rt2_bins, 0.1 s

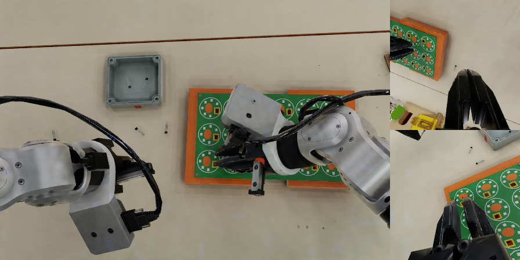R 296 8 58, 1 77 -63, 99 -10 -10, 9. L 275 120 91, 18 -26 -95, -19 94 -30, 2. Camera 163 -12 690, 26 9 -96, 1 -100 -8

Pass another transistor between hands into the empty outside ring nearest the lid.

0 129 126 136 130 139 120 229 130 121 131 129 120 116 255
